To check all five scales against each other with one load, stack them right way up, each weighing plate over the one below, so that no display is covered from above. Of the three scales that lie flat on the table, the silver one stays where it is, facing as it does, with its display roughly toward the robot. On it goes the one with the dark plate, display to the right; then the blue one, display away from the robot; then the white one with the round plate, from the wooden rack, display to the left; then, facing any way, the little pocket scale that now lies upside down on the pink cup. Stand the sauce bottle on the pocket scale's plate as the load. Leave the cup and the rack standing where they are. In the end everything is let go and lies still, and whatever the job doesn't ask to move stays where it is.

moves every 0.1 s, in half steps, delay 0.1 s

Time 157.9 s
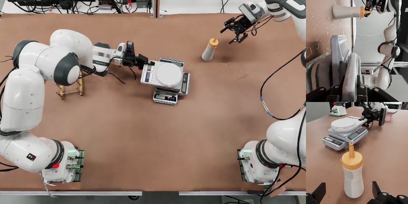C570 R609724429424553463457500590084e669654339 L505729389597501476501400498021e411636333

L502514504502500500531
L500518504502500502522
L498524502502500504510
L498526502
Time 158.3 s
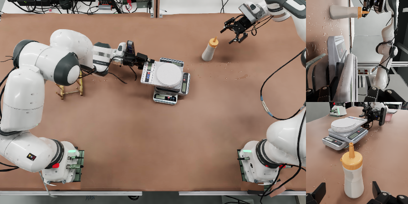C570 R609724429424553463457500590084e669654339 L506728389597500476499400498052e411637333

L498524502
L500518502
L500512502
L500504500
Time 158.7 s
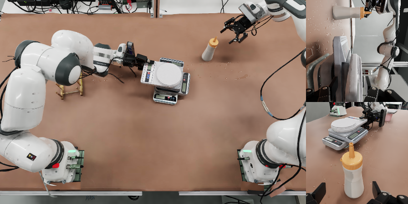C570 R609724429424553463457500590084e669654339 L506731390597500477500400498052e411638334

hold
hold
L498498496
L498498494
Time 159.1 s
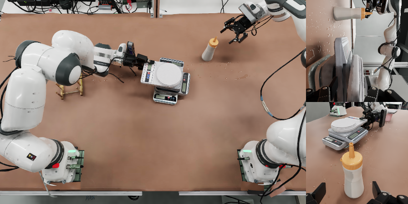C570 R609724429424553463457500590084e669654339 L506731390597501477500400498052e411638334

L498498494
L498498494
L498498494
L498498496
L498498498
L498496498
L498496498
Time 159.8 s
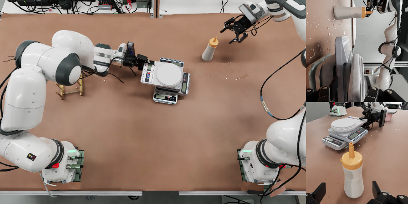C570 R609724429424553463457500590084e669654339 L506732389597501476501400497052e411638334

L496496504
L492496510
L482494528
L472494544
L464492570
L459492588
